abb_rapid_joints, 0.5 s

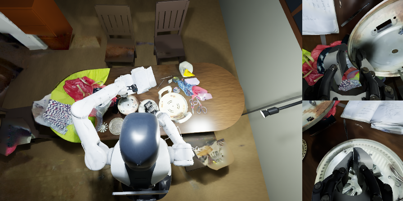R joints -87 -68 63 -110 -64 -12 32, 410 -8 119, 62 68 -40, 69 -71 -15, 0. L joints -23 -64 32 -81 -4 -22 -63, 483 165 189, 7 3 -100, -95 -30 -8, 16. Camera 66 -49 1324, 31 -2 -95, -2 -100 1
T_ROB_R: MoveAbsJ [-86.7,-68.5,63.5,-109.7,-64.5,-12.0,31.9], vmax, fine, tool0;
T_ROB_R: g_MoveTo 0.0;
T_ROB_L: MoveAbsJ [-23.1,-63.6,31.9,-81.4,-3.5,-21.6,-62.6], vmax, fine, tool0;
T_ROB_L: g_MoveTo 15.9;

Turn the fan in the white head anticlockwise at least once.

T_ROB_R: MoveAbsJ [-97.4,-62.5,65.8,-117.0,-64.8,-11.7,27.5], vmax, fine, tool0;
T_ROB_L: g_MoveTo 0.0;
